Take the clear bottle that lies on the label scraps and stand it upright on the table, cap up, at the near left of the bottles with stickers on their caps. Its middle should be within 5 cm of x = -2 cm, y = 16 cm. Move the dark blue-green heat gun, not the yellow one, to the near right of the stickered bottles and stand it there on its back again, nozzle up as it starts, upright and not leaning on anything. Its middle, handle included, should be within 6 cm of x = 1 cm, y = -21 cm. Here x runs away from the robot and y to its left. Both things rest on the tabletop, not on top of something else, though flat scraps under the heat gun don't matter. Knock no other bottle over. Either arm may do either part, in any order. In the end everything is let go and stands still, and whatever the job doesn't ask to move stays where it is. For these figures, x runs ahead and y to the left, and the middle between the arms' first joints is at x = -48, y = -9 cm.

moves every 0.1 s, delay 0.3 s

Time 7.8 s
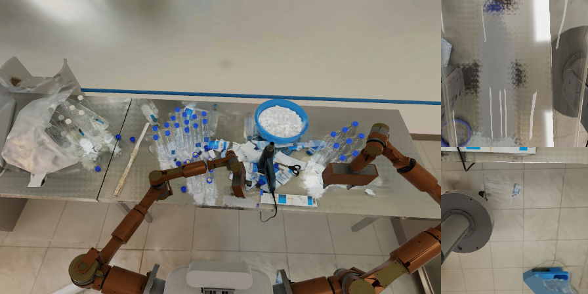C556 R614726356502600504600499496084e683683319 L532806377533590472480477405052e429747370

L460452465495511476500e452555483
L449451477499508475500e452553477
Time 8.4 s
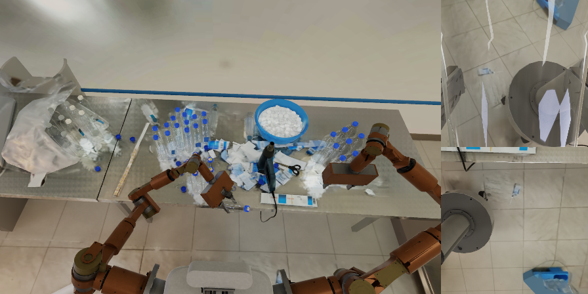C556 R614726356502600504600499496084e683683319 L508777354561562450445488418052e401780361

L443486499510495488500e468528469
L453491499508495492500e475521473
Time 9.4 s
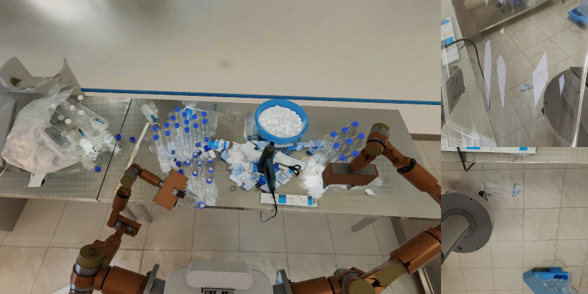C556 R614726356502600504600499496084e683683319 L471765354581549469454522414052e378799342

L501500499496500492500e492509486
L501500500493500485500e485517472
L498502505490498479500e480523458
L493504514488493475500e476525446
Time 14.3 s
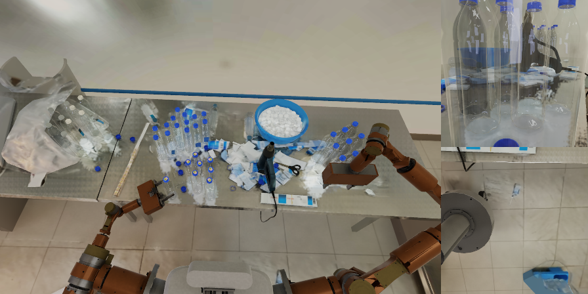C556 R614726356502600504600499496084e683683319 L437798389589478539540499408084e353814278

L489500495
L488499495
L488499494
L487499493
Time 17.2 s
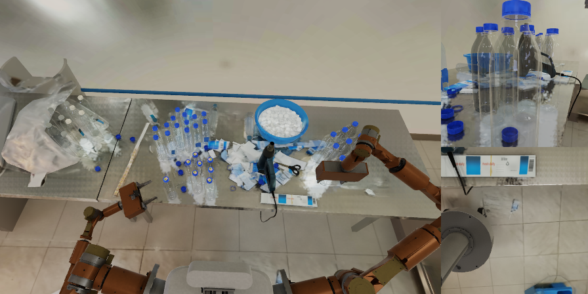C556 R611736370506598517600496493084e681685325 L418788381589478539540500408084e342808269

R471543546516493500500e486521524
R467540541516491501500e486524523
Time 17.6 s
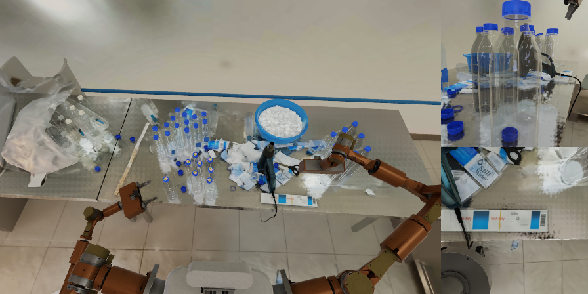C556 R599755394506590543600494499084e675694337 L418788381589478539540500408084e342808269

R458530520513488504500e488527517
R459526513512488504500e489526515
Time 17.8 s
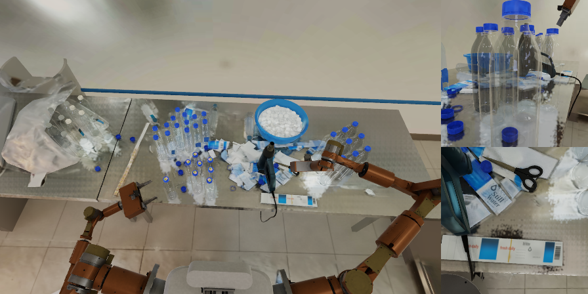C556 R594761400503585552600494504084e673698340 L418788381589478539540500408084e342808269

R462522507510488504500e490524512
R468516503507490504500e493520509
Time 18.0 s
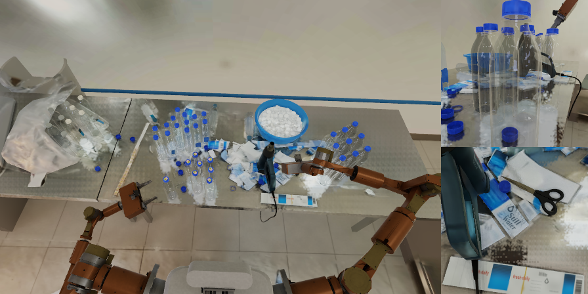C556 R583768406494578562599496514084e670705345 L418788381589478539540500408084e342808269

R476511501505493503500e494515506
R486507499503496502500e496509504
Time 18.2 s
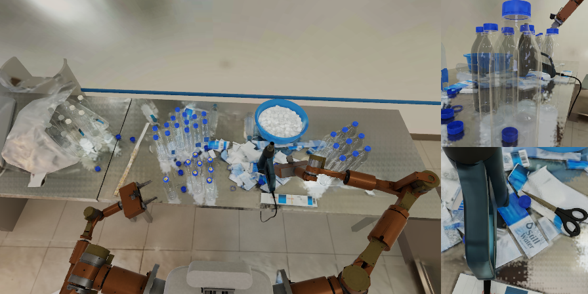C556 R577772408488574566598497521084e668708347 L418788381589478539540500408084e342808269

R495503499e499503501
hold
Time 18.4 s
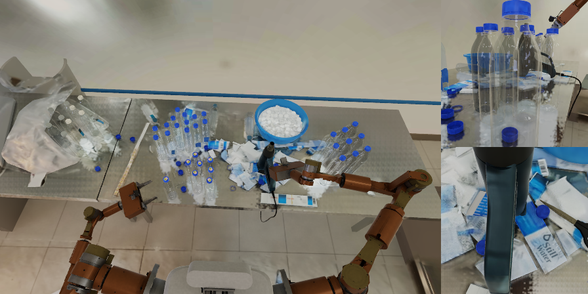C556 R571774408483571568596498526084e667711348 L418788381589478539540500408084e342808269

hold
hold
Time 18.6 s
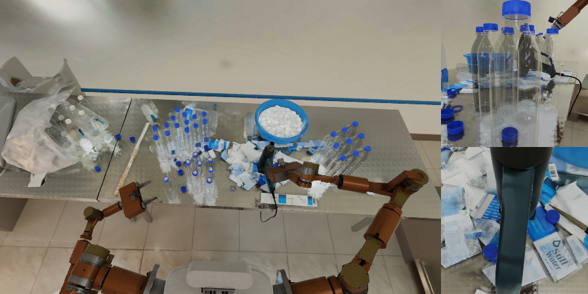C556 R570775408481570569596499528084e667712349 L418788381589478539540500408084e342808269

hold
R499505502
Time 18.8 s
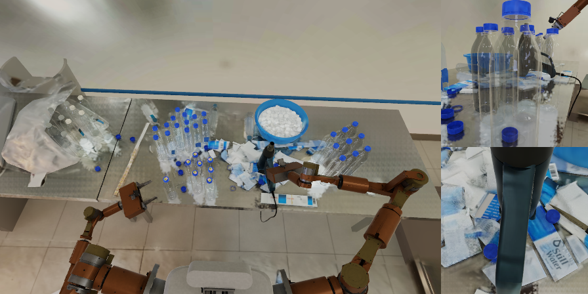C556 R570775408481570569596499528084e667713349 L418788381589478539540500408084e342808269

R498509505501502500500
R498511506
R498512505501502501500e495500504
R499511505e494498504
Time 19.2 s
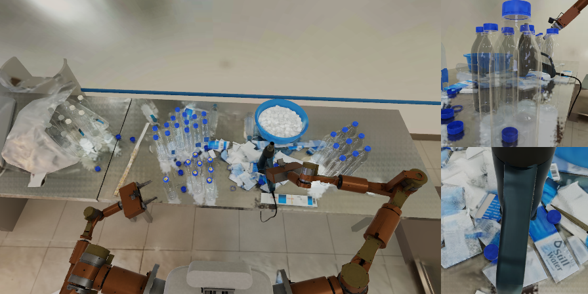C556 R569776409481569569596499527084e666714349 L418788381589478539540500408084e342808269

R499510506502501500500
R498511506
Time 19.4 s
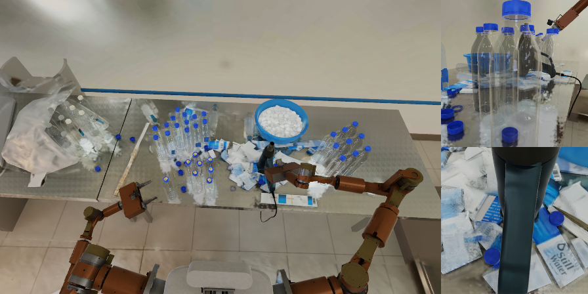C556 R569780410483569570597499525084e665715350 L418788381589478539540500408084e342808269

R498512504501502500500
R498511505
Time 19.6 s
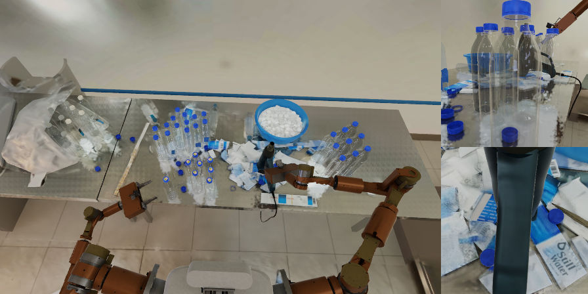C556 R569781412483568572597499524084e664715351 L418788381589478539540500408084e342808269

R497511505501501500500e492499505
R499511505502502500500e492498505
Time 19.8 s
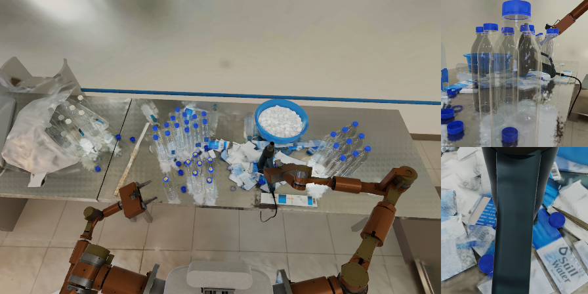C556 R568783413483567572597500523084e663717352 L418788381589478539540500408084e342808269

R498510506
R498511505501501501500
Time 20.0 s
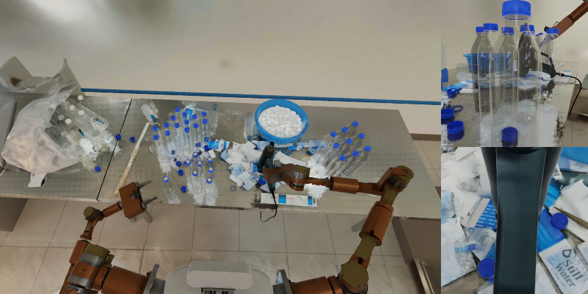C556 R568787414485567572598499521084e661718353 L418788381589478539540500408084e342808269

R498511505501502501500
R499507503
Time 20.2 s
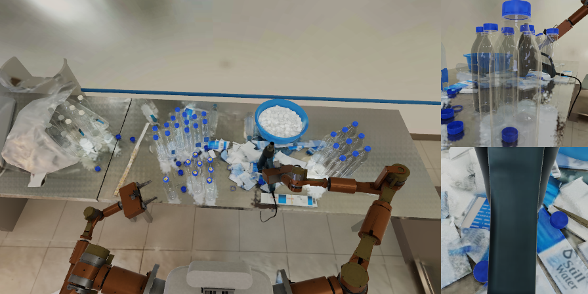C556 R568788415485566574598499521084e660718354 L418788381589478539540500408084e342808269

R499506503501501500460e494497503
R499508504501501500460e493497504
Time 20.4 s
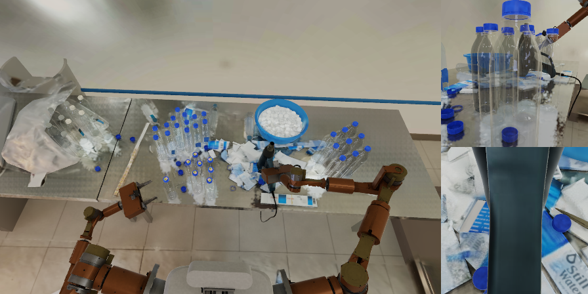C556 R567790416485565575598500519084e659720355 L418788381589478539540500408084e342808269

R498506503501501500460
R499503501500501500460
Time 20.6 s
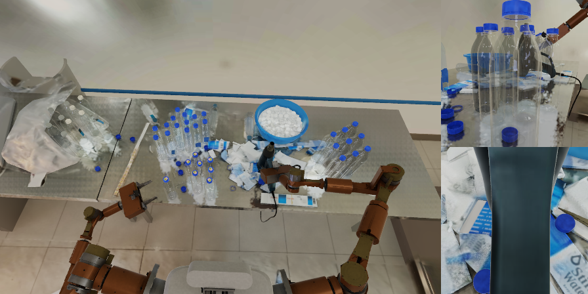C556 R568792417486565575598500518064e658721355 L418788381589478539540500408084e342808269

R499500500500500500467
R500500501500499500471
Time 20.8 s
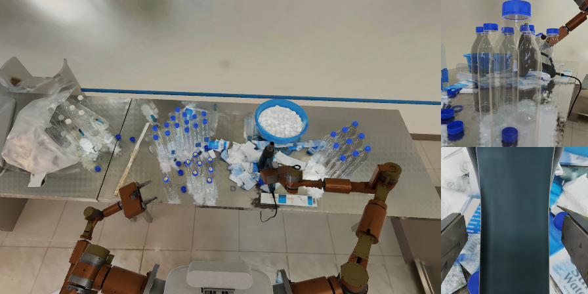C556 R567793418487564576598499518033e657720356 L418788381589478539540500408084e342808269

R500500500500500500471
R500500500500500500471
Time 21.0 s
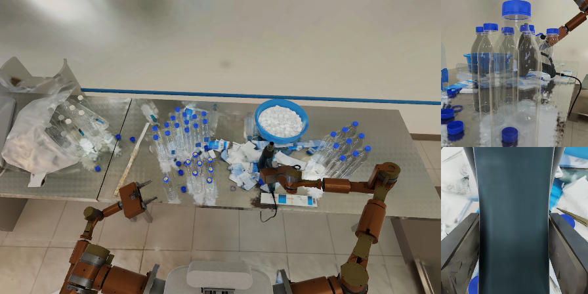C556 R567793418487564576599499517030e657721356 L418788381589478539540500408084e342808269

hold
hold
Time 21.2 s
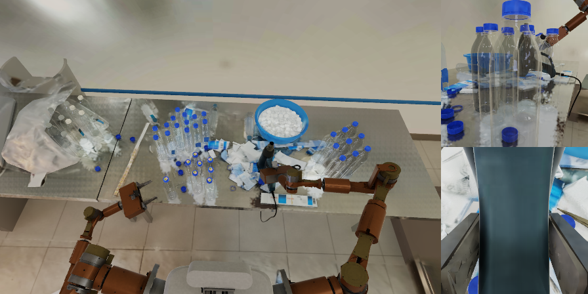C556 R567793418487564576598499517030e657721356 L418788381589478539540500408084e342808269

hold
hold
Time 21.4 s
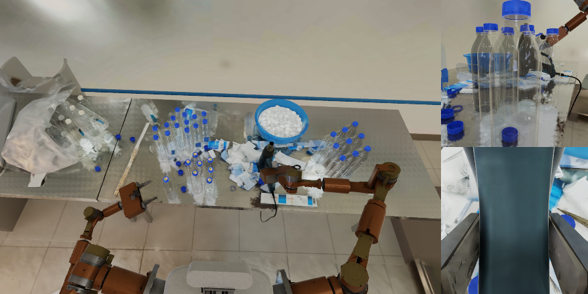C556 R567793418487564576598499517030e657720356 L418788381589478539540500408084e342808269

hold
R500494500
R500488500
R501486500
R500485501
R500484502e498482500
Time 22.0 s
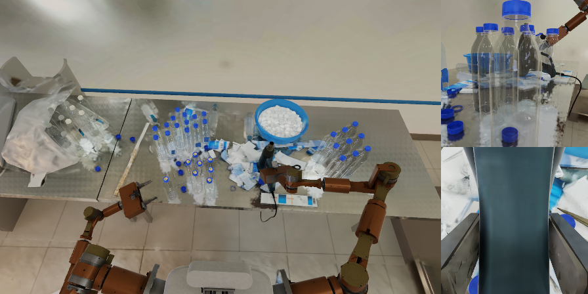C556 R567793417487565574598499518030e657719356 L418788381589478539540500408084e342808269

R500484501e498480500
R500489501
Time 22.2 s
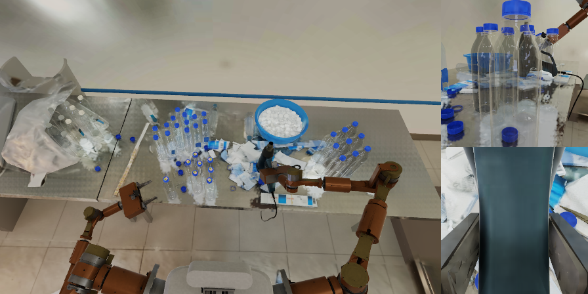C556 R566790417487566574598499518030e657717356 L418788381589478539540500408084e342808269

R500496501
hold
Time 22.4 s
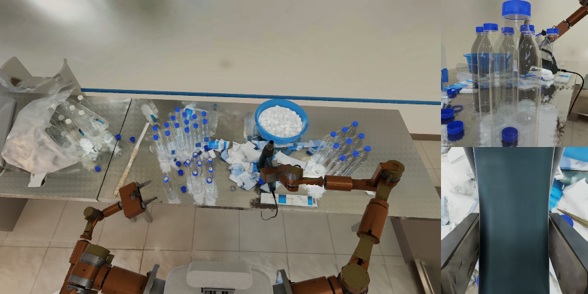C556 R566787416487566574598499518030e657714356 L418788381589478539540500408084e342808269

hold
hold
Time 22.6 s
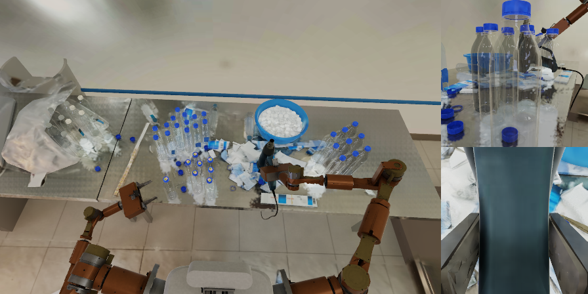C556 R566786417487566574598499518030e656713356 L418788381589478539540500408084e342808269

hold
hold
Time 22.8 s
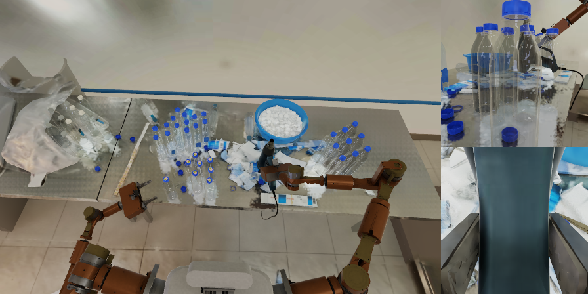C556 R566786417487565575598499518030e656713356 L418788381589478539540500408084e342808269

R492502498e492505505
R471506490500500499490e473516515
R447510480501499499490e450530525
R433512469e436539526
R431510463e431542521
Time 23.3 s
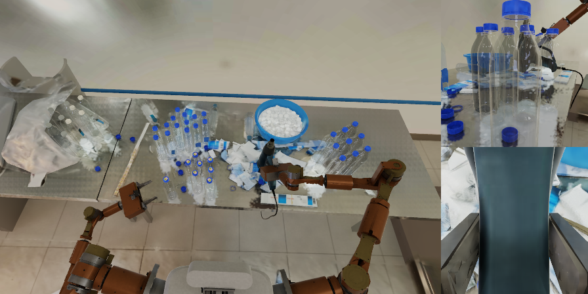C556 R560787415489565575599498517030e649717360 L418788381589478539540500408084e342808269

R442507464e439536513
R463504474499500501490e460523506
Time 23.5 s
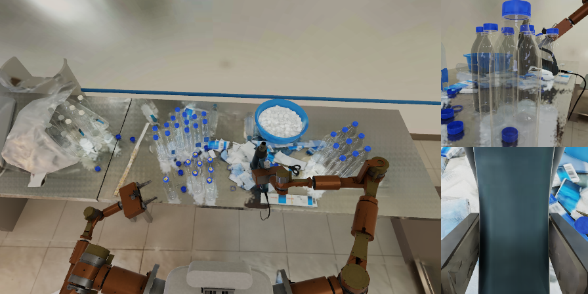C556 R545789409488564576598498518030e636726366 L418788381589478539540500408084e342808269

R485502488e485509502
R498501498
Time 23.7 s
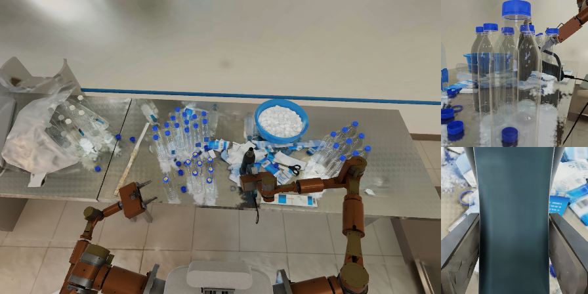C556 R534790403486565575598498519030e627731368 L418788381589478539540500408084e342808269

hold
hold
